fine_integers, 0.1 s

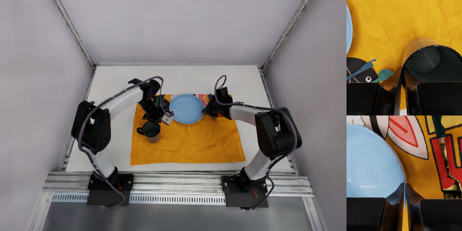R 378 -146 35, 57 28 -77, -23 -84 -48, 4. L 271 105 90, -26 -42 -87, -87 50 1, 5. Camera -111 16 850, 49 1 -87, 2 -100 0
37813,-14594,3457,-25684,5203,-7492,433,27088,10515,9033,13394,-23042,3391,508

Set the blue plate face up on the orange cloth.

37806,-14581,3460,-25694,5187,-7507,2994,27282,10517,8639,13446,-23089,3447,0
